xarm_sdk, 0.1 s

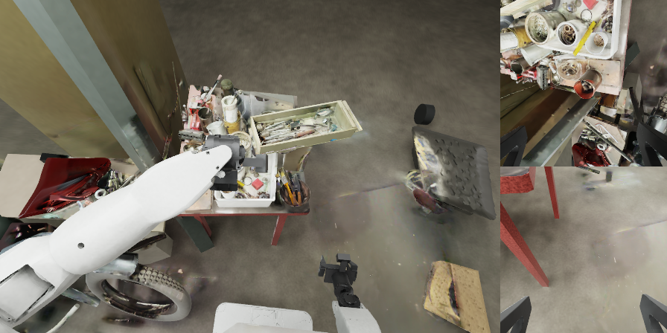R 367 -247 20, 81 -2 -59, 0 -100 4, 89. L 484 168 491, 40 14 -91, -91 -5 -41, 89. Base. Head 6 59. Camera 155 64 1059, 51 5 -86, 10 -100 -1
right.set_servo_cartesian([367.3, -247.0, 20.5, 176.5, -53.9, 3.0])
right.set_gripper_position(844)
left.set_servo_cartesian([484.0, 168.1, 491.4, -155.7, 6.0, -84.1])
left.set_gripper_position(838)
base.move(0.0, 0.0, 0.0)
head.move(5.6, 58.8)

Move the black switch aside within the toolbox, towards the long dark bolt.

right.set_servo_cartesian([367.3, -247.0, 20.5, 176.5, -54.0, 3.0])
left.set_servo_cartesian([484.1, 168.0, 491.6, -155.7, 6.0, -84.2])
base.move(8.8, -4.7, 0.0)
